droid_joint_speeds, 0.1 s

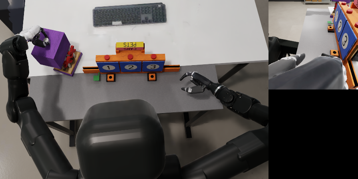R joints -68 -82 106 -12 57 -15 -10, 389 -238 167, -7 89 -45, 100 8 0, 35, tips -22 88 168, -23 142 175, -27 102 120, -46 104 116, -64 103 111. L joints -67 43 -14 29 35 16 -66, 578 353 249, 6 -38 -92, 97 22 -2, 21, tips -5 93 164, -5 136 174, 7 100 122, 26 105 118, 44 108 116. Camera 55 -34 1146, 31 1 -95, -2 -100 -2

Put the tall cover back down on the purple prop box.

[0.00, 0.00, 0.00, 0.00, 0.00, 0.00, 0.00, 0.59, 0.000, 0.000, 0.000, 0.000, 0.000, 0.000, 0.000, 0.000, 0.000, 0.000, 0.000, 0.000, 0.000, 0.000, 0.000, -0.03, 0.05, -0.21, 0.03, -0.30, 0.02, 0.17, 1.00, 0.000, 0.000, 0.000, 0.000, 0.000, 0.000, 0.000, 0.000, 0.000, 0.000, 0.000, 0.000, 0.000, 0.000, 0.000]
